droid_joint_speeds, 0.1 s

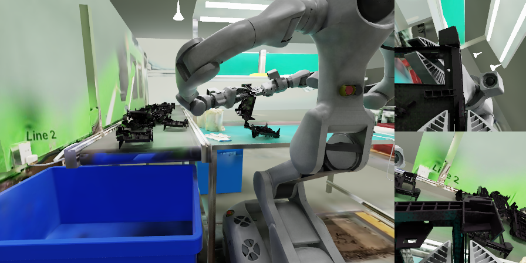R joints -61 -31 -30 -114 13 -20 51, 497 150 237, 20 94 -28, 92 -8 38, 16. L joints 128 61 -23 -107 -106 39 -55, 382 176 250, 45 -88 17, -41 -4 91, 16. Camera -617 553 242, 98 -11 -19, -12 -99 0

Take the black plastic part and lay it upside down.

[0.00, 0.00, 0.00, 0.01, 0.00, 0.00, 0.01, 1.00, 0.00, 0.00, 0.00, 0.00, -0.01, 0.00, 0.00, 0.65]
